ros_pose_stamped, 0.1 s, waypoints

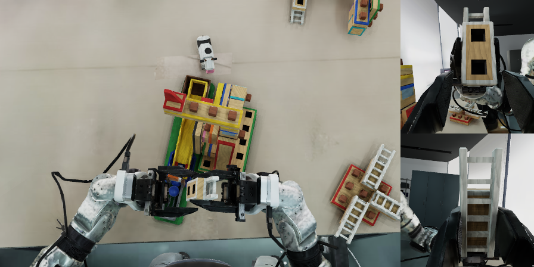R 200 8 262, 0 86 51, 100 -5 8, 31. L 201 17 234, -11 -87 49, -99 9 -8, 51. Camera 78 5 928, 31 -1 -95, -2 -100 0
right_pose: {position: {x: 0.2000, y: 0.0077, z: 0.2624}, orientation: {x: -0.333, y: -0.365, z: -0.645, w: 0.583}}
right_gripper: {position: 0.0314}
left_pose: {position: {x: 0.2013, y: 0.0168, z: 0.2338}, orientation: {x: 0.316, y: -0.395, z: 0.597, w: 0.622}}
left_gripper: {position: 0.0512}

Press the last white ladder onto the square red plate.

right_pose: {position: {x: 0.1996, y: -0.0123, z: 0.2524}, orientation: {x: -0.370, y: -0.383, z: -0.630, w: 0.566}}
right_gripper: {position: 0.0000}
left_pose: {position: {x: 0.2012, y: 0.0208, z: 0.2316}, orientation: {x: 0.319, y: -0.395, z: 0.598, w: 0.620}}
left_gripper: {position: 0.0514}
